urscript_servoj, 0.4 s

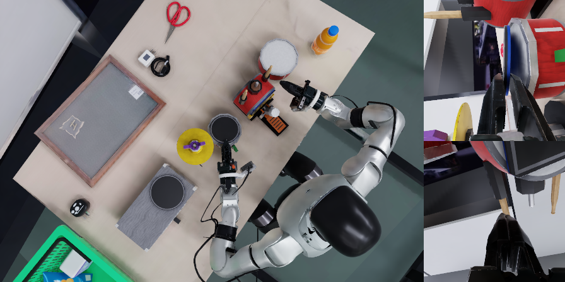R joints -28 -74 81 -5 -92 62 -7, 324 -197 158, 92 37 12, -39 89 25, 0. L joints -16 58 -52 -24 43 16 7, 303 55 104, 78 -61 -15, -12 10 -99, 8. Camera 257 149 1194, 7 -6 -100, -66 -75 0
servoj([-0.4838, -1.2940, 1.4116, -0.0922, -1.5973, 1.0872, -0.1231]) # right
rq_move(255) # right
servoj([-0.2864, 1.0193, -0.9055, -0.4244, 0.7482, 0.2718, 0.1137]) # left
rq_move(231) # left

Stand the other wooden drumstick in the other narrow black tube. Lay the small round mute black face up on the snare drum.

servoj([-0.3819, -1.3576, 1.3490, -0.6972, -1.1514, 1.0986, 0.0635]) # right
servoj([-0.3252, 1.0555, -0.8924, -0.4992, 0.7002, 0.3055, -0.0418]) # left
rq_move(190) # left
